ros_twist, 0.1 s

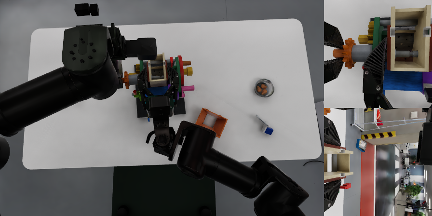R 528 8 212, 96 5 -26, 5 -100 0, 64. L 497 132 183, -7 1 -100, -100 -5 7, 19. Camera 284 -8 867, 17 1 -99, -3 -100 -1

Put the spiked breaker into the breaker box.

right_twist: {linear: {x: 0.000, y: 0.000, z: 0.000}, angular: {x: 0.00, y: 0.00, z: 0.00}}
right_gripper: {position: 0.051}
left_twist: {linear: {x: 0.001, y: -0.015, z: 0.001}, angular: {x: 0.00, y: 0.00, z: 0.00}}
left_gripper: {position: 0.005}
